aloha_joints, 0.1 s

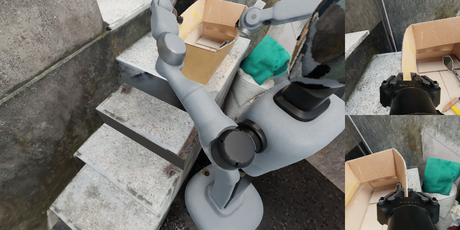R joints -100 -46 70 117 160 40 86, 515 -395 489, 53 -64 -56, -85 -45 -29, 9. L joints 145 91 -99 -25 -85 25 41, 801 -164 482, 47 -69 -55, -87 -46 -17, 22. Camera -69 449 988, 49 -30 -82, -54 -84 -1
[2.538, 1.580, -1.721, -0.430, -1.483, 0.431, 0.710, 0.21, -1.741, -0.797, 1.226, 2.045, 2.789, 0.691, 1.508, 0.09]

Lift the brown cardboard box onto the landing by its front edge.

[2.542, 1.582, -1.720, -0.431, -1.480, 0.431, 0.717, 0.38, -1.745, -0.793, 1.221, 2.052, 2.790, 0.696, 1.508, 0.25]
